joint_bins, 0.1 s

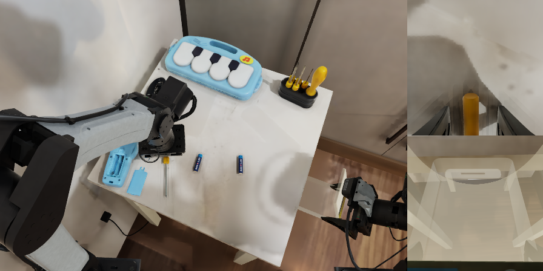R joints -21 107 14 4 -53 -89, 186 -237 -41, 30 75 -60, 93 -37 0, 83. L joints -28 103 57 -36 -5 -33, 297 173 14, 17 2 -99, 9 -100 0, 38. Camera 7 58 709, 43 3 -90, 4 -100 -2

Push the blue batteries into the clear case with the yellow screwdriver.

128 128 128 128 128 128 198 128 128 128 128 128 128 98
